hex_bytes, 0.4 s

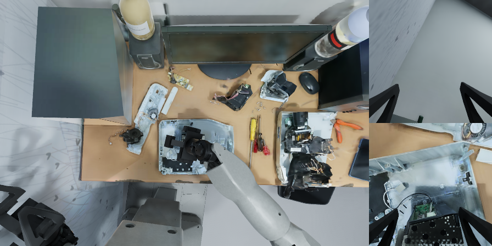R -8 901 -30, -42 90 11, 23 -1 97, 89. L -306 400 -115, -2 -73 69, 90 -31 -31, 90. Camera 957, 0 100 5, 100 0 0

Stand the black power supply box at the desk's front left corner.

7FB80A85B7F57FE80203C80080080080080080001D
